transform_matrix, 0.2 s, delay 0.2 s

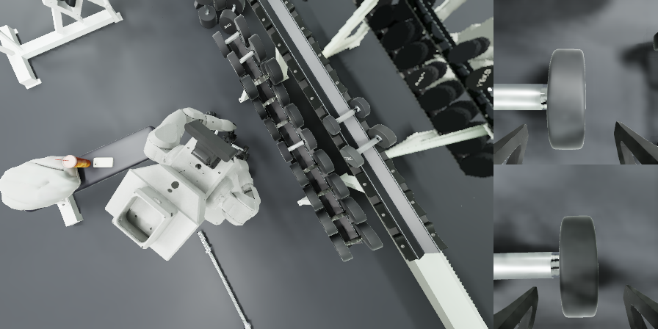R 337 -6 129, 49 8 -87, 16 -99 0, 71. L 345 189 133, -34 -6 -94, -18 98 0, 72. Base. Camera 98 -154 1708, 10 4 -99, 62 -78 4
right matrix: 0.858 0.157 0.489 0.337 0.134 -0.988 0.082 -0.006 0.496 -0.005 -0.868 0.129; gripper: 0.071
left matrix: -0.922 -0.178 -0.343 0.345 -0.167 0.984 -0.062 0.189 0.348 0.000 -0.937 0.133; gripper: 0.072
base: 0.000 0.000 0.000

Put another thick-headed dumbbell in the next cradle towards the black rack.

right matrix: 0.857 0.155 0.492 0.346 0.132 -0.988 0.081 -0.005 0.499 -0.005 -0.867 0.104; gripper: 0.072
left matrix: -0.922 -0.177 -0.344 0.339 -0.167 0.984 -0.058 0.188 0.349 0.004 -0.937 0.106; gripper: 0.073
